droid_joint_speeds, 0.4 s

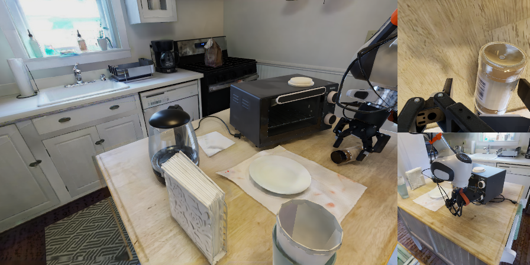R joints -14 20 -20 -136 44 141 -136, 420 -220 22, 12 32 -94, -92 40 2, 80. Camera 297 484 422, 70 -53 -48, -62 -78 -6

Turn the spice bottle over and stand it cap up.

[1.02, 0.10, -0.70, -0.12, -1.72, 0.30, 1.87, 0.09]
